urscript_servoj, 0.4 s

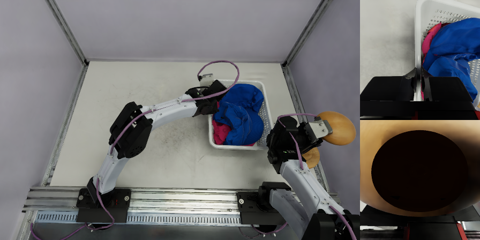R joints 0 51 18 13 80 19, 188 -473 184, 16 -99 -6, -99 -16 2, 22. L joints -53 127 106 -31 -24 -49, 377 -110 100, 66 -20 -73, -2 -97 25, 9. Camera -116 13 846, 50 1 -87, 2 -100 0
servoj([-0.0063, 0.8848, 0.3165, 0.2231, 1.3953, 0.3270]) # right
rq_move(190) # right
servoj([-0.9251, 2.2243, 1.8535, -0.5368, -0.4103, -0.8512]) # left
rq_move(228) # left

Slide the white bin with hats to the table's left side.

rq_move(255) # right
servoj([-0.7976, 2.0241, 1.5453, -0.4144, -0.3389, -0.7449]) # left
rq_move(255) # left
